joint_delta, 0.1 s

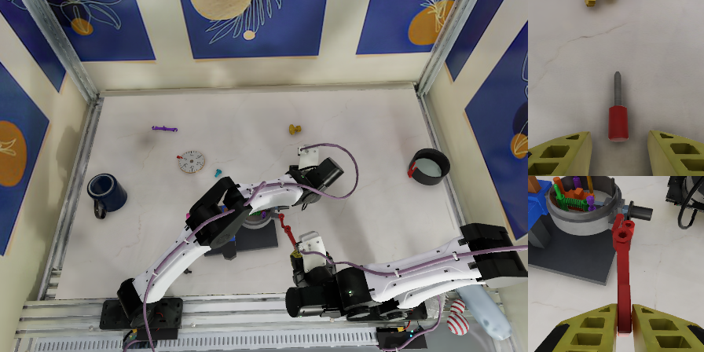R joints 97 62 27 -32 54 64, 115 -93 110, 78 32 -54, 36 -93 -2, 8. L joints -57 147 113 -22 -40 -42, 414 -134 13, 78 -1 -63, -3 -100 -3, 36. Camera -175 -7 977, 51 0 -86, -3 -100 -1

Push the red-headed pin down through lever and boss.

R500500500500500500492 L507505509506519502501
